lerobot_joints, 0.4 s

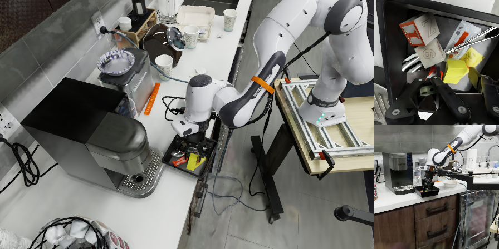R joints 8 31 14 -105 5 144 -58, 630 272 25, 7 22 -97, -95 30 0, 53. Camera 684 716 833, -4 -60 -80, -100 7 0
{"j1.pos": 8.0, "j2.pos": 31.0, "j3.pos": 13.8, "j4.pos": -105.1, "j5.pos": 4.8, "j6.pos": 144.1, "j7.pos": -57.9, "grip.pos": 60}

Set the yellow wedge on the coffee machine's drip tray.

{"j1.pos": 8.1, "j2.pos": 30.8, "j3.pos": 13.7, "j4.pos": -105.3, "j5.pos": 4.9, "j6.pos": 144.0, "j7.pos": -57.7, "grip.pos": 0}
